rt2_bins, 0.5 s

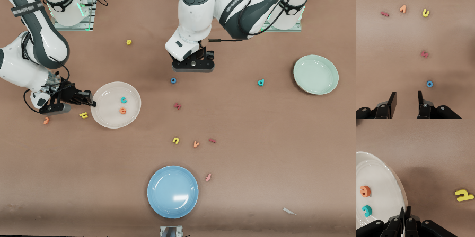R 513 -317 119, 3 47 -88, -3 -88 -47, 5. L 425 71 256, 1 0 -100, 0 -100 0, 37. Camera 870 36 1042, -31 -1 -95, -2 100 -1

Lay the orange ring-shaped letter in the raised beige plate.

0 129 127 84 128 129 130 255 128 128 128 128 128 128 148
